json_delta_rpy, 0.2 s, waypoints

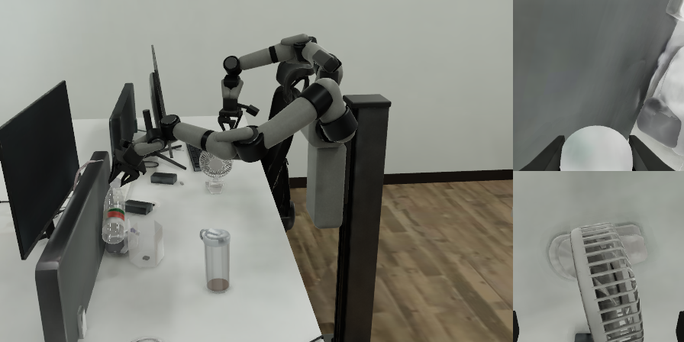R 306 -413 240, 1 -1 -100, 33 94 0, 80. L 697 27 220, 58 -13 -80, -79 -30 -53, 32. Base. Camera 466 1736 864, -11 -93 -34, -99 12 0

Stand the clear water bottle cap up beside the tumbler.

{"right": {"position": {"x": 0.0, "y": 0.0, "z": 0.1}, "rotation": {"roll": 0.1, "pitch": 0.0, "yaw": 0.0}, "grip": 0.90}, "left": {"position": {"x": -11.7, "y": 32.0, "z": 36.3}, "rotation": {"roll": -4.3, "pitch": -1.1, "yaw": 1.0}, "grip": 0.00}}
